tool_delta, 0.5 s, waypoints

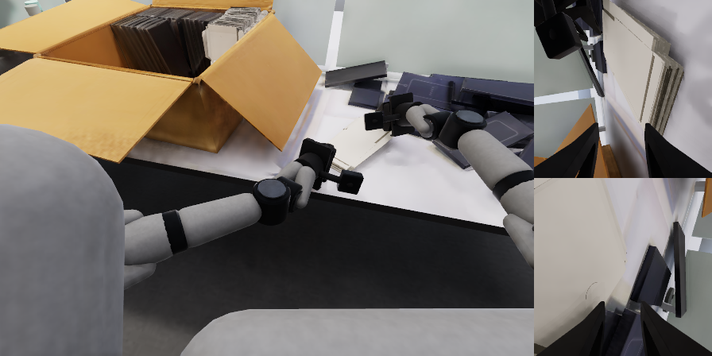R 319 425 655, -25 55 79, -17 -83 53, 28. L 138 415 482, 55 31 78, -18 95 -25, 36. Base. Camera 471, -1 72 70, 100 1 0

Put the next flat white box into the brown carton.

R499500500500499500501 L503508507500500500501 B500500500
